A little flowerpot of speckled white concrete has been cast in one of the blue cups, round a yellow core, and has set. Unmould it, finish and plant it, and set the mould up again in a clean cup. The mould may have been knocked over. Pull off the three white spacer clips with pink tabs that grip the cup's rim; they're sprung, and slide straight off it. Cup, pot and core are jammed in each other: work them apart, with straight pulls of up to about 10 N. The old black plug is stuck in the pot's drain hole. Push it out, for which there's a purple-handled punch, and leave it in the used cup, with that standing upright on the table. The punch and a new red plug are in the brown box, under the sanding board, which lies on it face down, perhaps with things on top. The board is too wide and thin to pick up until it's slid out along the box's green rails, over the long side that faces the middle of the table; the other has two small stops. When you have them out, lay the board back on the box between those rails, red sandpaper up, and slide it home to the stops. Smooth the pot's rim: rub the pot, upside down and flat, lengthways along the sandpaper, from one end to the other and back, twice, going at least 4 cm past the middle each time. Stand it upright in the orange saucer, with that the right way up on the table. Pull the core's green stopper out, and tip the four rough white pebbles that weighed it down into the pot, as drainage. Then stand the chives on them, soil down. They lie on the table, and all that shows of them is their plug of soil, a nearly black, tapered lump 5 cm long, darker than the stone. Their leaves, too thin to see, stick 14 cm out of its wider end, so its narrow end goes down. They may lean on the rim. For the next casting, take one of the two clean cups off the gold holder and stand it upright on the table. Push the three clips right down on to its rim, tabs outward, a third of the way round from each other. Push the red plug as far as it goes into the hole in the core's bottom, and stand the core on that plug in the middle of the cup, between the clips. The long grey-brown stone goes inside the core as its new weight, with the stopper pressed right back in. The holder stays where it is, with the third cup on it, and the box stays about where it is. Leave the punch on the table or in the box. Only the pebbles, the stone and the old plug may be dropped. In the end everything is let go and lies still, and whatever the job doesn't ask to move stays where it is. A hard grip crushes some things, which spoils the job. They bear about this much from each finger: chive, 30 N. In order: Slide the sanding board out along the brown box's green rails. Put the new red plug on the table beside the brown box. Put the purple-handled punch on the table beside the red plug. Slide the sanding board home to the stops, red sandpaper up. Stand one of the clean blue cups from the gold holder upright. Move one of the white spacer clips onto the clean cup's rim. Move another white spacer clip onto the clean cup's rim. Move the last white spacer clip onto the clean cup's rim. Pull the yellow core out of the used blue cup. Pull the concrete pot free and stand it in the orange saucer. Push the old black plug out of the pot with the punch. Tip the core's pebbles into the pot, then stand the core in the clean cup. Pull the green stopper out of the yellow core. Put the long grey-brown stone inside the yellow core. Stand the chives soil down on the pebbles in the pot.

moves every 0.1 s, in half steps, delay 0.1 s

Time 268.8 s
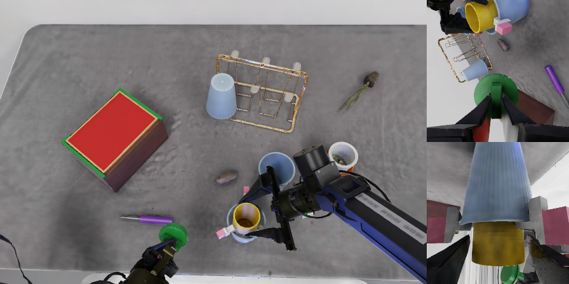C563 R507685296417554487514499401066 L474665282534558574447577464011

R525478504
R548456506
R556440505500498498500
R553438501497496494500
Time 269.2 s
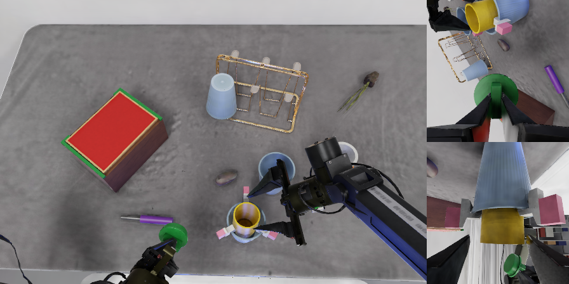C563 R514678299417556489513500401066 L474665282534558574447577464011

R520452511495494481500
R487466518493492469500
R460482527496494462500
R448492531497498460500
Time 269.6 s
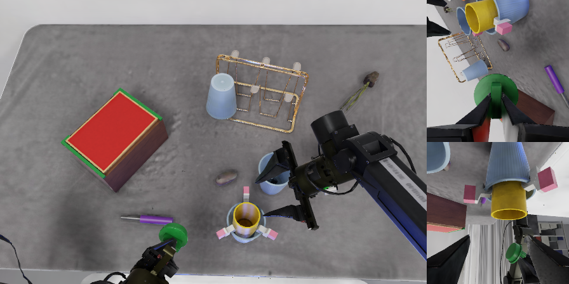C563 R513669304428568485518497402066 L474665282534558574447577464011

R465502522497502470500
R465510522502504473500
R454514526503504469500
R448512527506502473500
